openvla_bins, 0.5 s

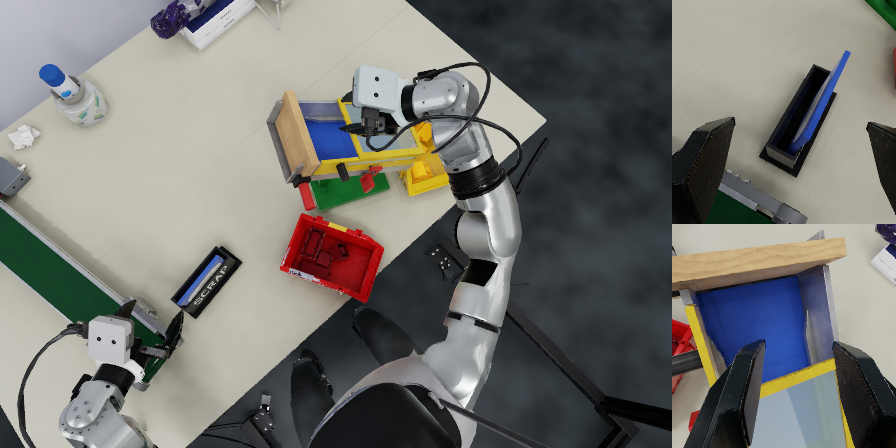R 17 -166 627, -80 -3 60, 6 -100 3, 39. L -281 136 644, 18 -66 73, 98 18 -7, 75. Camera 823, 0 -26 -96

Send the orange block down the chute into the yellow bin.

148 136 120 130 125 131 235 128 128 128 128 128 128 234
